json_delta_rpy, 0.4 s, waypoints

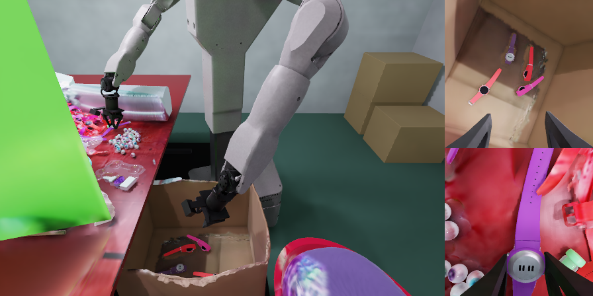R 554 -81 31, 17 13 -98, 64 -77 1, 34. L 260 593 -7, 41 -24 -88, 12 -94 31, 49. Base. Camera 359 1115 633, -25 -79 -56, -95 31 0

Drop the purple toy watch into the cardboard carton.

{"right": {"position": {"x": 1.0, "y": -0.1, "z": 0.9}, "rotation": {"roll": 0.5, "pitch": 0.6, "yaw": 0.1}, "grip": 0.00}, "left": {"position": {"x": 0.1, "y": 0.0, "z": 0.0}, "rotation": {"roll": 0.0, "pitch": -0.1, "yaw": 0.0}, "grip": 0.56}, "base": {"forward": -0.1, "left": 0.1, "turn_left": 0.0}}
